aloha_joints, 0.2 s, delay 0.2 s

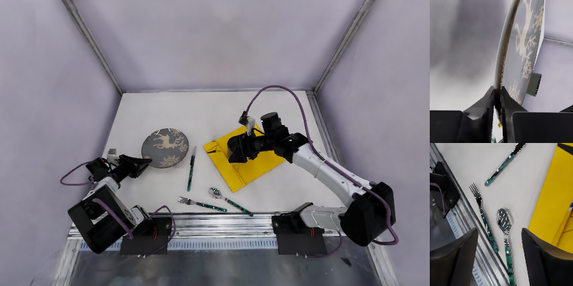R joints 28 74 56 -26 -40 13, 224 -52 182, 17 83 -54, 61 -52 -60, 50. L joints 40 71 21 -1 57 -38, 261 322 80, 80 -43 -42, 33 -28 90, 7. Camera -110 14 855, 51 1 -86, -1 -100 -2
[0.695, 1.242, 0.371, -0.023, 0.995, -0.662, 0.07, 0.492, 1.297, 0.972, -0.458, -0.697, 0.225, 0.55]

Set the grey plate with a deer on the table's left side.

[0.773, 1.244, 0.302, 0.095, 1.070, -0.665, 0.00, 0.749, 1.094, 0.715, -0.418, -0.307, 0.163, 0.56]
